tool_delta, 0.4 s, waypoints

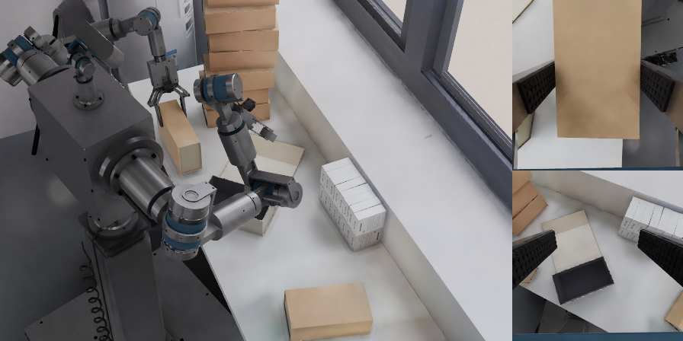R 14 1482 1546, 40 80 45, 75 0 -66, 91. L -271 1731 1850, 14 94 -31, -91 0 -41, 74. Camera 1840, 0 73 69, 100 0 0

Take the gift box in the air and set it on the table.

R498500501500499500502 L497500507500500500519
